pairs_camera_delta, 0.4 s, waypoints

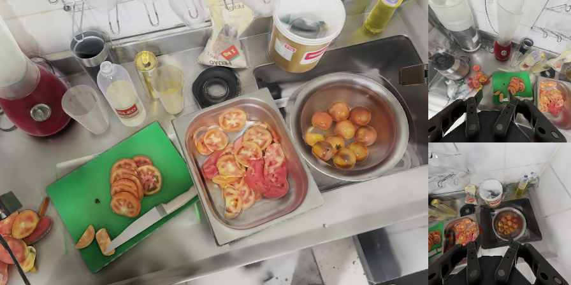R 344 -109 559, -8 -10 99, 99 -9 7, 67. L -326 107 492, -17 -8 98, 84 -53 10, 66. Camera 870, 0 -35 -94

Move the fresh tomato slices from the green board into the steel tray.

R: position x=-137 y=-37 z=+81 rotation rx=-9.7 ry=+2.2 rz=+13.3 grip=-1 | L: position x=+7 y=+11 z=+77 rotation rx=-0.3 ry=-0.6 rz=-29.4 grip=-1
